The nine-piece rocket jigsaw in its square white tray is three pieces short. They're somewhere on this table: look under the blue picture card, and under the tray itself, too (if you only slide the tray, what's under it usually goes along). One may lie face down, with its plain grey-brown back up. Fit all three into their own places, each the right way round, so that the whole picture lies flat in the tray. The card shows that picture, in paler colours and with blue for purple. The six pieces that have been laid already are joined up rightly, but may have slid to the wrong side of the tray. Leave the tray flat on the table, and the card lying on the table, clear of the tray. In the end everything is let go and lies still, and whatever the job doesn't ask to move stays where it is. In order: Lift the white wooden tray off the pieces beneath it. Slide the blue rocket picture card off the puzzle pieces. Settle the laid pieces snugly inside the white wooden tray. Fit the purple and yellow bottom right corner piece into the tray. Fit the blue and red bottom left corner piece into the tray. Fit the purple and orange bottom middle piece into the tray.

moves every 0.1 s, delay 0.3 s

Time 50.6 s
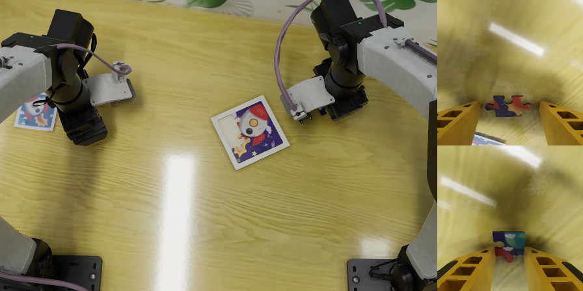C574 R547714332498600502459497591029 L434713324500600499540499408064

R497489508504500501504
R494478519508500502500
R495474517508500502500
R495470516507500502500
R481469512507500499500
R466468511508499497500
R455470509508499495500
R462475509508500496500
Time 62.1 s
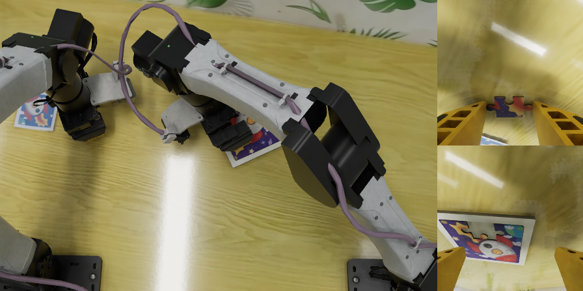C574 R499710324528596505456508589093 L434713325499600500540500408050

R513495498500505501500 L502492506503500499500
R527488497501510503500 L504485513506500498500
R535480495501513504500 L506477520509500497490
R525481501502511504500 L506478520509500497504
R525483501502512505500 L505475519509500497500
R529487496501513505500 L505472518508500497500
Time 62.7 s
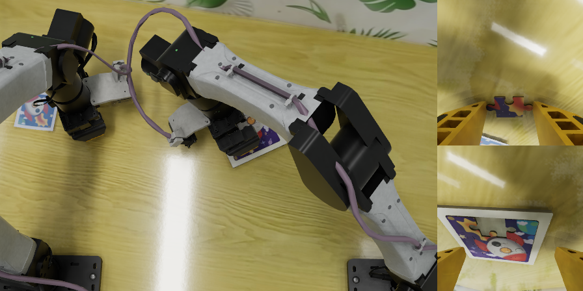C574 R506708322528596504461508592093 L434713325499600500540500408050

R537485494500515505500 L505469518508500498490
R526487498500511504500 L506470521510500497504
R524488499501511505500 L520471519512500495500
R527491496500512505500 L535471514513500493500
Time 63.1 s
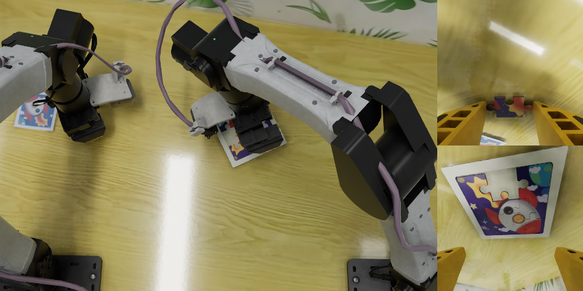C574 R515702322525597503471504596093 L434712324499600498540498408050

R536489494499515505500 L546471510513499492500
R538486497501516506500 L549472507513497490500
R537487497501516506500 L548475506512496490500
R536489495501516506500 L547476503511496490500
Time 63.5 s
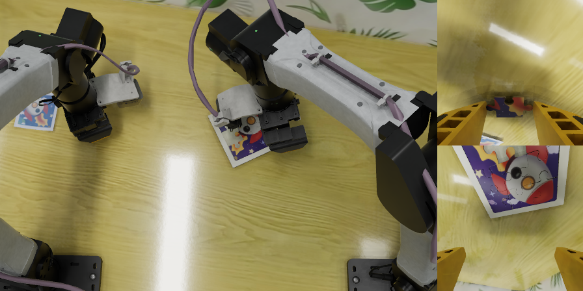C574 R525698321521598502483502599093 L439710323501600499537499407050

R537491495500516506500 L547479500510496490490
R537492495500516506500 L548480499509495489504
R536493495500515507500 L547481498509495489500
R536495495501515507500 L547481498508495489500
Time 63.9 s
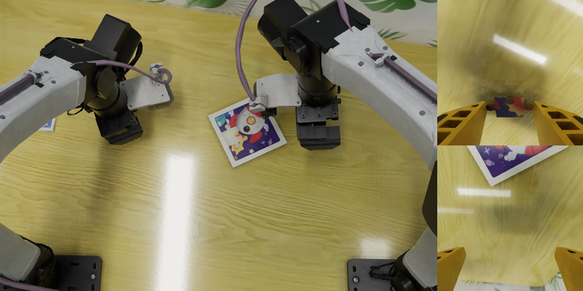C574 R539692320516599501501499600093 L454708322507600506536503407050

R535496495501515507500 L547482498508495489500
R535496495500514506500 L548483498508495489500
R535498496500513506500 L548485498507495490490
R535499496500512507500 L547487498507495490504
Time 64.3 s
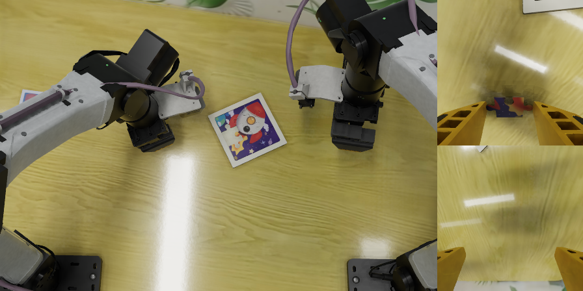C574 R554689319510600502522496597093 L470708319514598512537506407050

R533499495500511507500 L545489501506495491500
R522500497500507506500 L534488505506495493500
R508501499499502504500 L530486508506495493500
R500503500498499503500 L532482512508496492490
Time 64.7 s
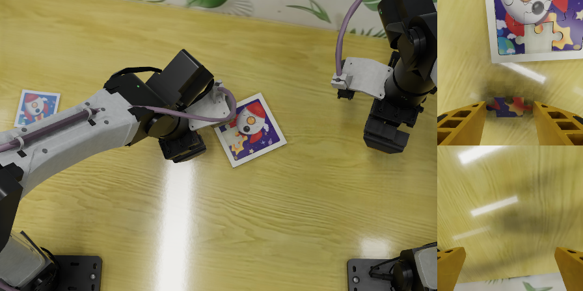C574 R566687318505600502538496593093 L483708315521596516537507408050

R498503500498498502500 L532481512508497492504
R498503500498499502500 L530481512508497493500
R499503500 L527481513507497493500
R499503500 L525480514507497493500
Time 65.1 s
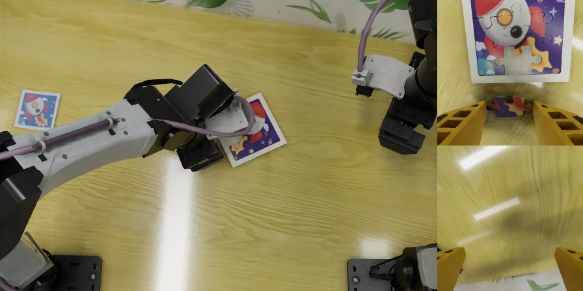C574 R570686317503600503542496591093 L490710312524596516539506408050

R499503500 L524480514507497494500
R500503501 L524479514508498494500
R500503501 L524479514508498493490
R500503501 L523479514507498493504
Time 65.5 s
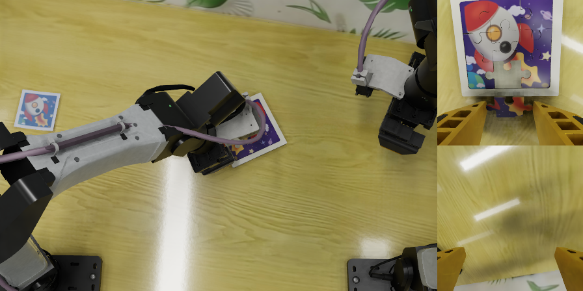C574 R570686317502600503542497591093 L494711311525595517540506408050

L520480515507498494500
L518479515507498494500
L517479515507498494500
L516478515507498494500
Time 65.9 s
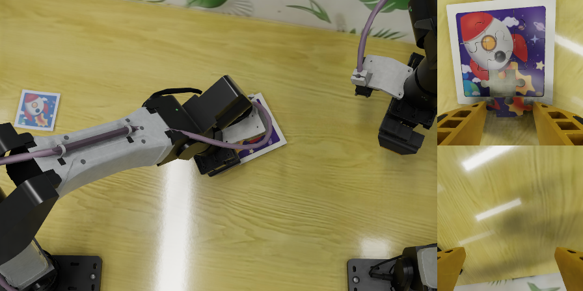C574 R570687317501600501542498591093 L496711311526595518540506408050

L515478515506498495500
L515479515506498495500
L512482512505499495490
L506489507503499497490
